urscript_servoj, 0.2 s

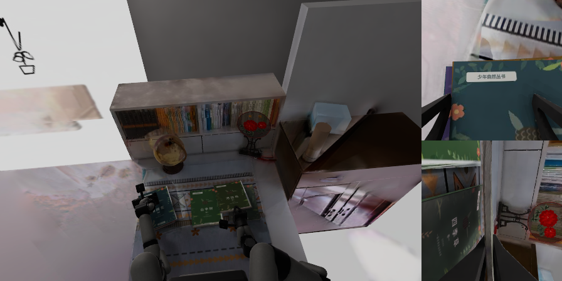R joints 6 60 -42 -130 -52 43 4, 443 -166 106, 95 8 -31, 31 3 95, 6. L joints -3 2 17 -97 3 57 -3, 570 334 52, 67 14 -73, 26 -96 6, 90. Camera -113 -13 1204, 70 -4 -71, -8 -100 -3
servoj([0.1044, 1.0471, -0.7266, -2.2751, -0.9137, 0.7477, 0.0745]) # right
rq_move(238) # right
servoj([-0.0598, 0.0281, 0.3045, -1.6845, 0.0513, 0.9967, -0.0484]) # left
rq_move(0) # left

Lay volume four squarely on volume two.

servoj([0.1375, 1.1254, -0.6523, -2.2780, -0.8128, 0.7017, 0.1278]) # right
rq_move(255) # right
servoj([-0.0214, 0.0093, 0.2864, -1.7299, 0.0498, 1.0212, -0.0263]) # left
rq_move(2) # left
